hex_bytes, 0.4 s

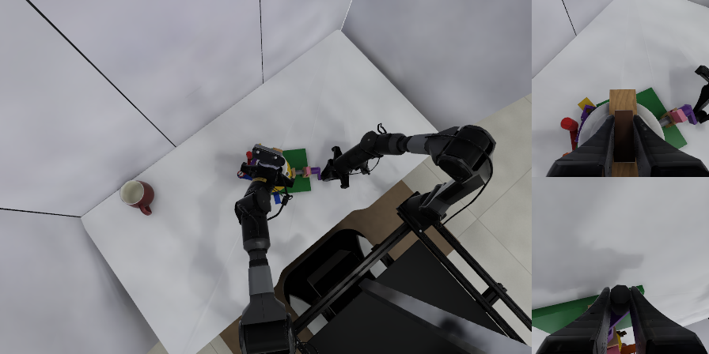R 207 982 201, -48 84 -25, 11 -23 -97, 17. L 20 811 206, 23 72 66, 95 -1 -32, 16. Camera 1022, 0 98 20, 100 0 0

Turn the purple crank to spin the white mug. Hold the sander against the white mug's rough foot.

7907BF7838627CC7F3FC18047FA8078068087F9FFF
